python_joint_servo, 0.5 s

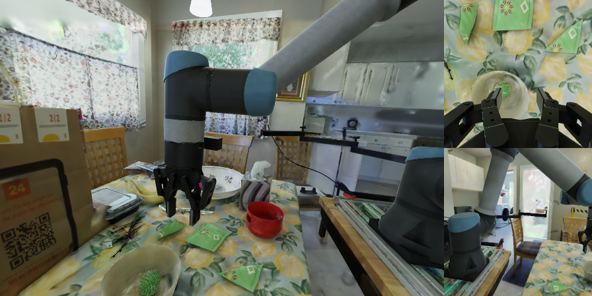R joints -181 -70 110 -131 -90 104, 549 130 179, 1 0 -100, -97 25 0, 48. Camera 426 452 395, 15 -97 -21, -98 -16 7
arm.servo_j([-3.151, -1.219, 1.921, -2.279, -1.564, 1.819])
arm.gripper.move(0.048)

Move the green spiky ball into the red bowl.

arm.servo_j([-3.089, -0.967, 1.766, -2.366, -1.570, 2.074])
